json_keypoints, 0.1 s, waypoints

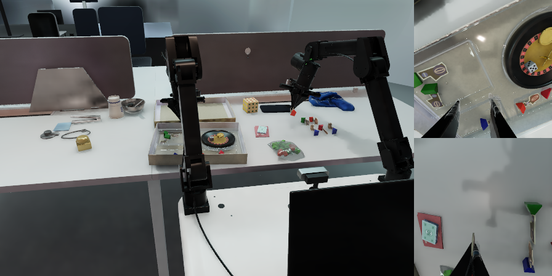R 435 -153 85, 5 25 -97, -16 -95 -25, 2. L 373 295 92, -10 -15 -98, -50 -85 18, 34. Camera -619 366 559, 87 -13 -48, -15 -99 0
{"right": {"points": [429.1, -182.8, 201.1, 437.1, -143.0, 87.7, 433.7, -163.5, 82.3]}, "left": {"points": [385.4, 312.4, 209.9, 359.8, 272.1, 96.6, 386.5, 317.8, 87.1]}}

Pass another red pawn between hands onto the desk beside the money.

{"right": {"points": [438.1, -188.2, 196.7, 440.3, -159.2, 79.8, 438.1, -178.8, 76.6]}, "left": {"points": [393.2, 346.6, 202.3, 365.7, 305.9, 89.6, 392.7, 351.5, 79.4]}}
